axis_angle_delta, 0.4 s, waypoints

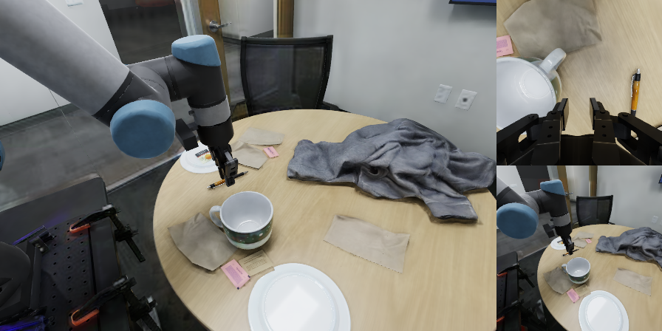R 481 15 123, 4 -5 -100, 3 100 -5, 26. Camera 316 -423 524, 35 69 -63, 86 -51 -8

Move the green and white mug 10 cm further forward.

position: -0.3 -3.6 1.2; rotation: -0.25 0.95 -0.19 3.0; gripper: 2.6
